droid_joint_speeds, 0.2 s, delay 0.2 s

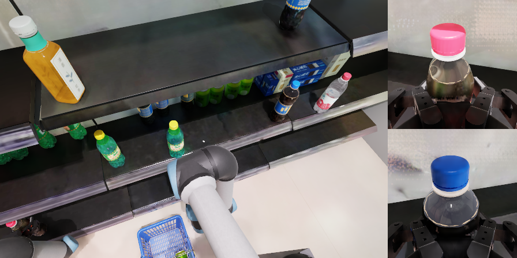R joints -174 20 83 -253 -106 10, 553 -127 186, 85 -19 -49, -22 -97 -1, 59. L joints -147 19 64 -232 -108 11, 552 679 185, 85 18 -50, 21 -98 0, 59. Camera 145 2 1279, 49 -18 -85, -34 -94 1

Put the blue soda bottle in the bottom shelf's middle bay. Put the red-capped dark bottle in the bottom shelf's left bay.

[0.00, 0.09, -0.13, 0.04, 0.00, 0.00, 0.77, 0.00, 0.10, -0.14, 0.05, 0.00, 0.00, 0.78]
